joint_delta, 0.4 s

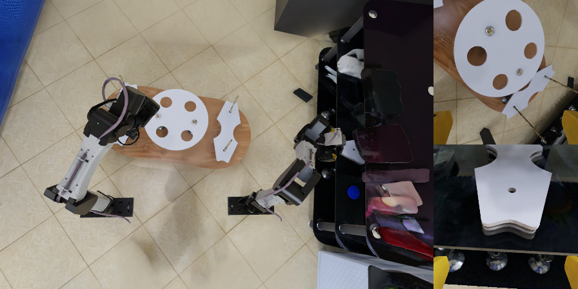R joints -36 98 55 1 53 33, 251 -654 302, -10 -91 -41, -99 9 5, 92. L joints -31 92 114 -84 1 -79, 293 127 480, 39 -26 -88, 64 -61 46, 84. Camera -14 -4 1370, 24 -12 -96, -1 -99 12

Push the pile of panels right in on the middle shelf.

R558459496409563591501
